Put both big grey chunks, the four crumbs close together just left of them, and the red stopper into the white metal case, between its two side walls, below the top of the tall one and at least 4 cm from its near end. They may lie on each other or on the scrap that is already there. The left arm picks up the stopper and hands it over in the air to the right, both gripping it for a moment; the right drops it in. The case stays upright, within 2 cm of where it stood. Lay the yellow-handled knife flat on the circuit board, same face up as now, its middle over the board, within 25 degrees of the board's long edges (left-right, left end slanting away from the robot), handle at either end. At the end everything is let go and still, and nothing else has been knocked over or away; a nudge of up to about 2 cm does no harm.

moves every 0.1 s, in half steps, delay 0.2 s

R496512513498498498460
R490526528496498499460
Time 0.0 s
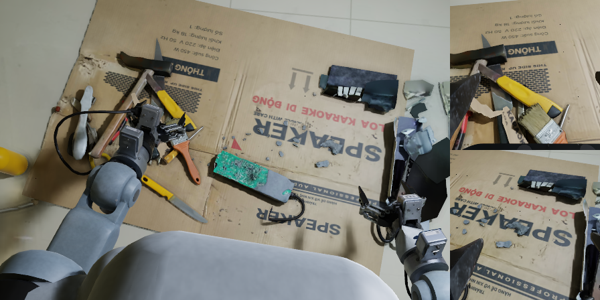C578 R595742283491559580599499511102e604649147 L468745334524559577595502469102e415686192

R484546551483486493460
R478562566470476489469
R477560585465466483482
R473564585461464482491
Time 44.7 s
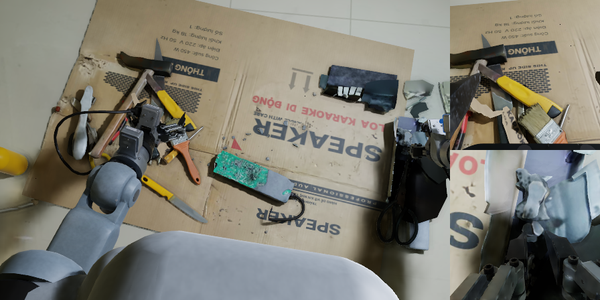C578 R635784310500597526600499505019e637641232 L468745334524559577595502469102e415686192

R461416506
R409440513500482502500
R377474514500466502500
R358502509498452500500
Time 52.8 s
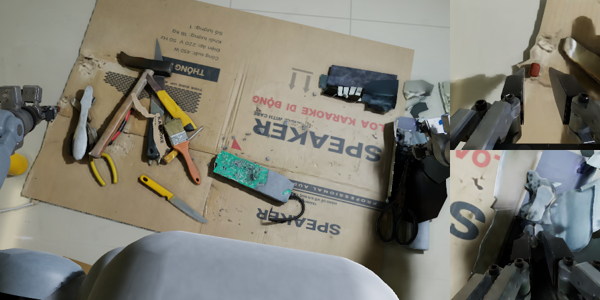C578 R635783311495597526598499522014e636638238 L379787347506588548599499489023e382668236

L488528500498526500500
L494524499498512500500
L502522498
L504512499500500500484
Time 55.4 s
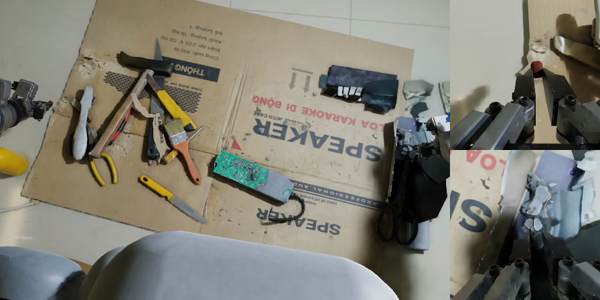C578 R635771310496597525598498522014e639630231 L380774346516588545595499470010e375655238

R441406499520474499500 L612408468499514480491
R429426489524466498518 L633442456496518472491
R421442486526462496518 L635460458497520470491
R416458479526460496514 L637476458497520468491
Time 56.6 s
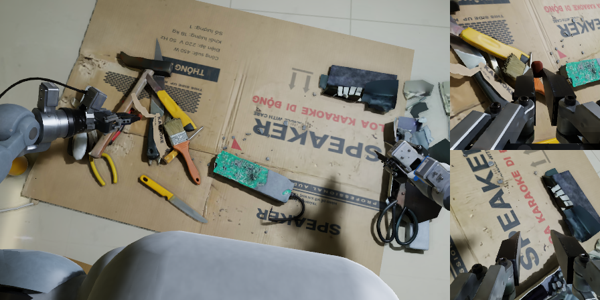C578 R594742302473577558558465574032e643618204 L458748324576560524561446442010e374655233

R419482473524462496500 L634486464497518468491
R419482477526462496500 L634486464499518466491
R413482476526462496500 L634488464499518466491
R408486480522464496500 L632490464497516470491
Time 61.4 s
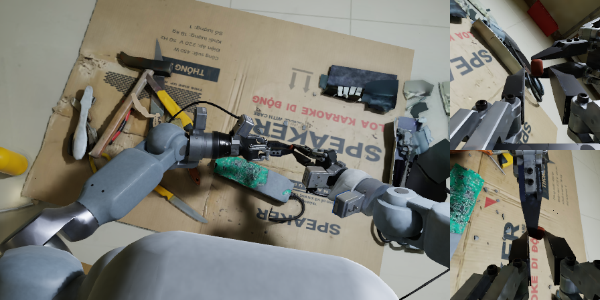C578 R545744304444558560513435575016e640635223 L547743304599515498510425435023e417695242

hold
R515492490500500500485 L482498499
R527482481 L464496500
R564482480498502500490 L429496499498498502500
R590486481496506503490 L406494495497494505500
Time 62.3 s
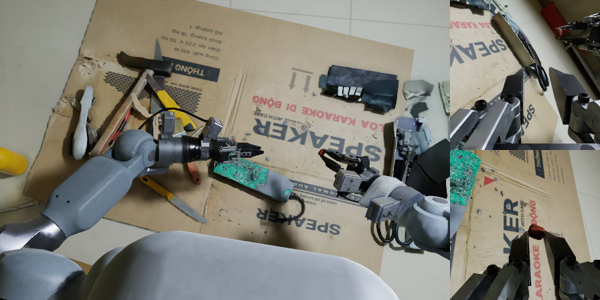C578 R565742300450561562525442577016e642626212 L526745303597524507523421443024e403688232

R584516517473550508490 L439504473470462525512
R581516515473550508490 L439504473470462525500e461452435
R583516515471548509490 L439508473468462527500e462452453
R584514517473548508490e498504490 L440510469468464529500
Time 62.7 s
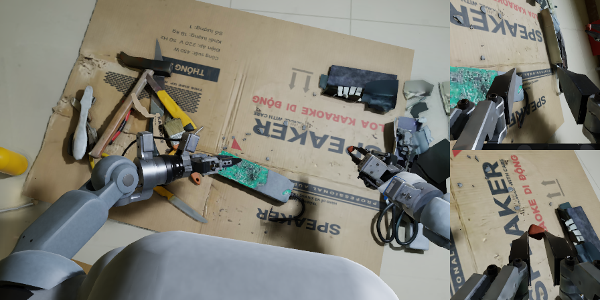C578 R584747303469572562556461573016e642624209 L511749299585547524552419473040e395681213

R588514520473550506490e499508494 L445508472470464527500
R585518515471550509490 L444508477470462525500e497484466
R584516517473550508490 L442508479470460527500e497490482
R586516519473550508490 L439512475470464529500
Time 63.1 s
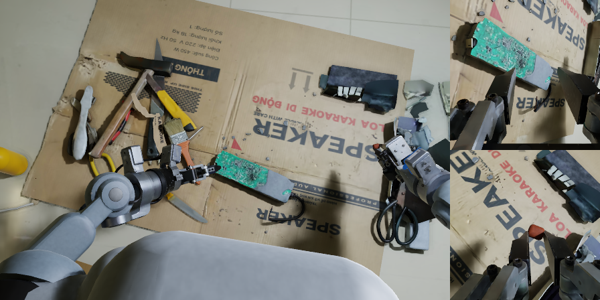C578 R601751305486583554581479554016e642624208 L497753293564570531572431509040e392675203

R587518522473550506490 L447510474470462525500
R589520524473550506490 L442512479470460527500
R591542524477546506490 L444516481470462527500
R599562525479542505490 L447518486470462527500
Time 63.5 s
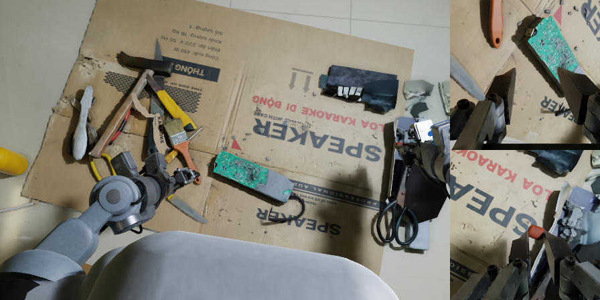C578 R618756307497594535598496520016e642628214 L481759287534590525577457548040e397678200

R581588513486524502490 L449530488470460527500
R560602509496510499490 L451542488470460527500
R531596493 L448566490473466523500
R515576490 L448584492477472520500e521524541
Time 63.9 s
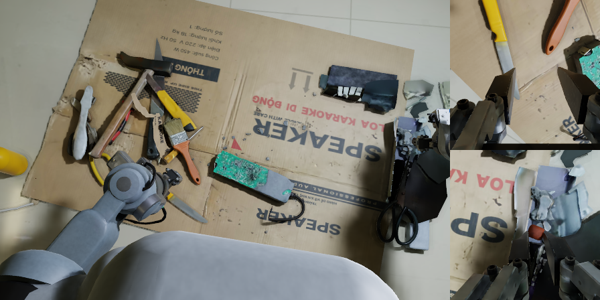C578 R633771312500596527600500501016e639636224 L468765282509599510565486575040e407686202

R507550495 L454586493486484512500e499508531
R503536495 L471574499495496505500
R504520497498500500514 L481554497
R500508498498498500508 L488540500
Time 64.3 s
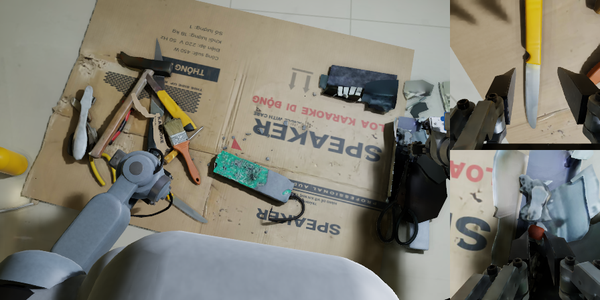C578 R634781311501596526600499501016e637642229 L461778281500600501556499583040e411690207

R500502498500498500506 L494520503e489498510
L500506500e489496510
hold
hold
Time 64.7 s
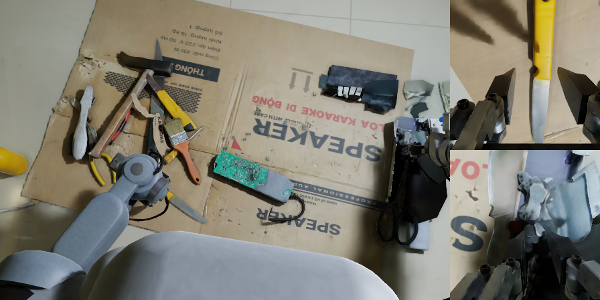C578 R635783311501597526600499501023e636644230 L459785281500600500556500583040e410690208

hold
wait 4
R500484500 L499514506
R500466500 L500528512
R503436504 L499536508
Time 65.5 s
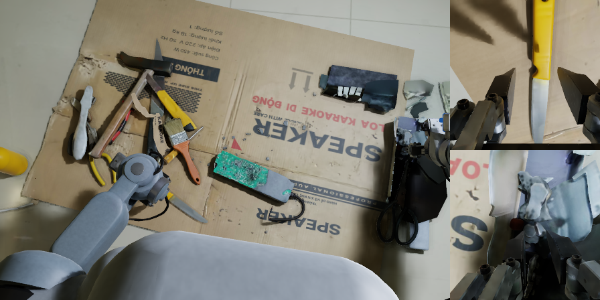C578 R634782310500597526600499502023e637642228 L459785282500600501556499583040e410690209

R499412506 L501536504
R495414505 L500530500e496500513
R492426499 L500524498e492498511
R491448495 L497512496500502500460
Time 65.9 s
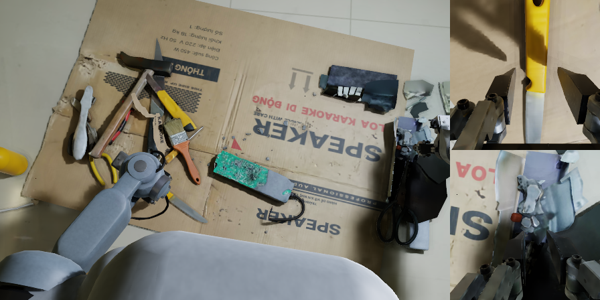C578 R635768309501597526600499501023e640636223 L460792283500600501556499583040e411691211

R495462495 L497506496500500500460
R494480499 L497502496500500500472
R498490502e501490504 L499502496498500500481
R499496504 L499502496498500500481
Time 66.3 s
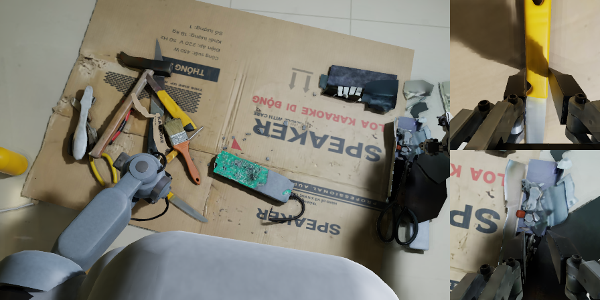C578 R634761308500597526600499502023e641631219 L459793284500600501556499583020e410691212

R501498504 L499502496500500500481
hold
R501498504
R501498504
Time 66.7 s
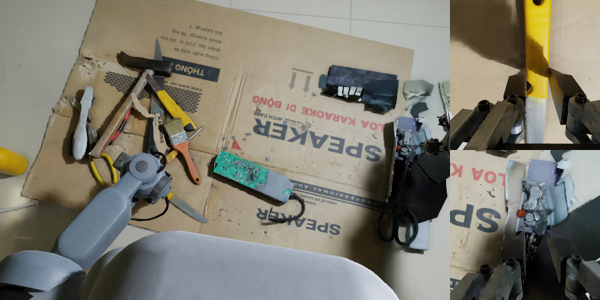C578 R634761308500597526600499502023e641630219 L459793283500600501556499583020e410691212

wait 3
L498484498
L498464498
L507428507
L518404511
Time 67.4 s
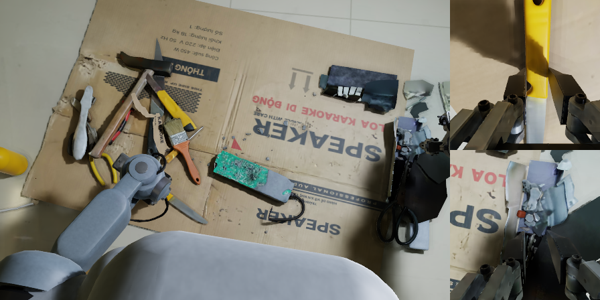C578 R634760308500597526600499501023e641630219 L459791282500600500556500583020e409690212

L565418526
L603442536e542532562
L632468541e527526619
L629486546
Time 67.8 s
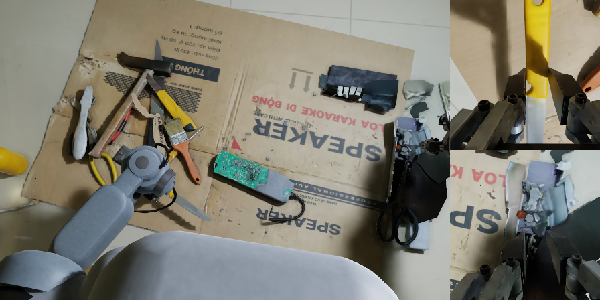C578 R634760308500597526600499501023e641630219 L469776285500600500555500583020e411692219

L622498543
L626498540e548498658
L624500543e571498636
L621502545
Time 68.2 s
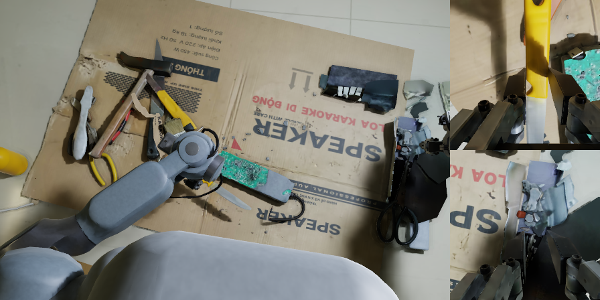C578 R634760308500597526600499501023e641630219 L495775291501600500555500583020e419695242

L593524534
L563542524e563502536
L525548514e531496527
L510540511
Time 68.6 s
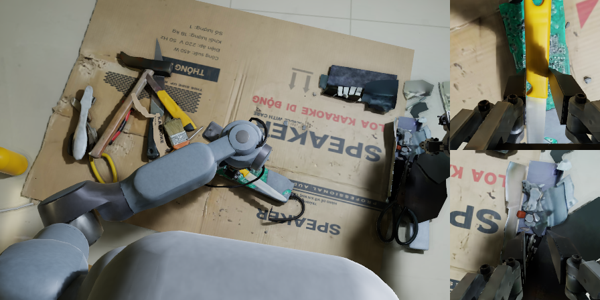C578 R634760308500597526600499501023e641630219 L514777297501600501556499583020e432696257

L501528506
L502520502
L502510500498498500515
L502504500498498500515e500494512
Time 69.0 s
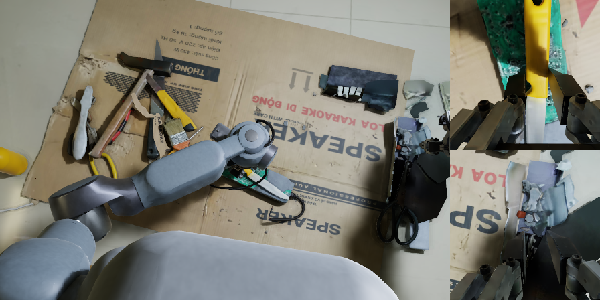C578 R634760308500597526600499501023e641630219 L516785299500600501556499583020e436696259

L502498502500500500513e496494513
L499498506
L499498506
L501498506
